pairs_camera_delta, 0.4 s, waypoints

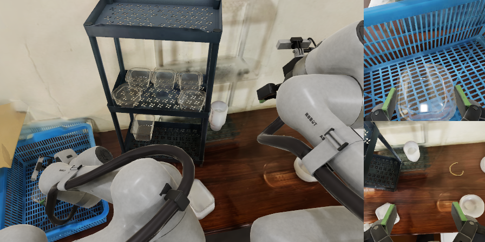R 269 -66 734, -11 20 97, 99 -10 13, 90. L -501 259 942, -77 45 45, -7 -76 64, 91. Camera 925, 0 -65 -76

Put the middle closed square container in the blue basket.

L: position x=+1 y=-32 z=-37 rotation rx=-0.4 ry=+0.2 rz=-0.5
